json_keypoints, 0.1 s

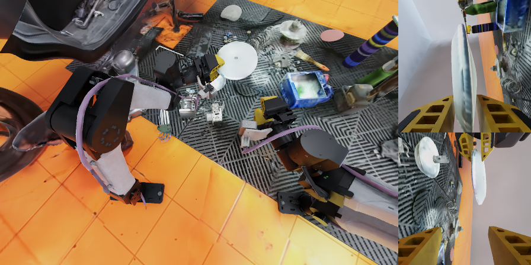R 284 -99 194, 93 33 -17, 16 6 98, 49. L 435 25 194, 34 -94 8, 14 -4 -99, 22. Camera 75 64 554, 31 5 -95, 6 -100 -3
{"right": {"points": [172.4, -138.5, 215.0, 278.2, -101.4, 160.0, 289.6, -97.5, 228.1]}, "left": {"points": [394.9, 137.0, 183.8, 438.4, 23.7, 173.2, 432.5, 25.3, 214.4]}}

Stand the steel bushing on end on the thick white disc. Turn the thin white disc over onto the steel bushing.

{"right": {"points": [172.4, -138.5, 215.0, 278.1, -101.4, 159.5, 289.7, -97.5, 228.7]}, "left": {"points": [425.7, 160.9, 167.8, 459.9, 46.2, 154.8, 459.5, 45.5, 174.8]}}
